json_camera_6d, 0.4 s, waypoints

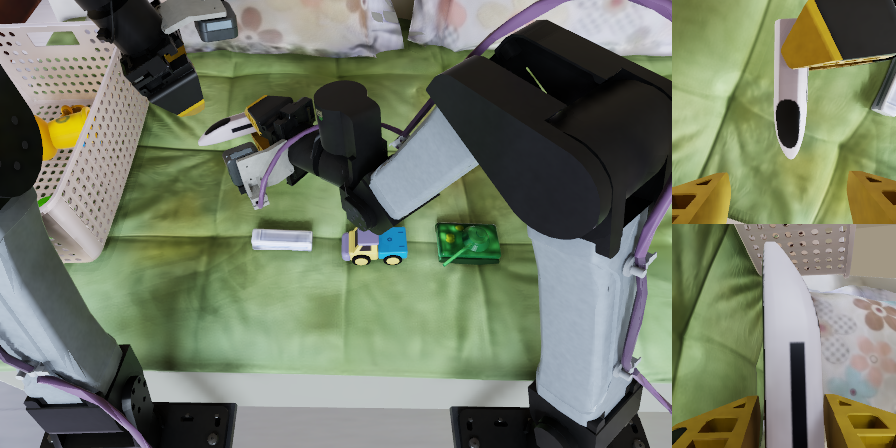R -111 -138 622, -77 -41 49, -11 -67 -73, 26. L -181 -166 557, 33 44 83, 40 74 -55, 52. Camera 547, -1 -56 -83
{"right": {"position": [-0.111, -0.138, 0.622], "rotation": [-0.630, 0.616, -0.472, -0.105, -0.671, -0.734], "gripper": 0.026}, "left": {"position": [-0.181, -0.166, 0.557], "rotation": [0.858, -0.510, -0.064, 0.397, 0.736, -0.548], "gripper": 0.052}}

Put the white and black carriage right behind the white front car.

{"right": {"position": [-0.122, -0.140, 0.606], "rotation": [-0.605, 0.686, -0.404, -0.094, -0.566, -0.819], "gripper": 0.022}, "left": {"position": [-0.181, -0.163, 0.555], "rotation": [0.856, -0.514, -0.056, 0.399, 0.726, -0.559], "gripper": 0.053}}
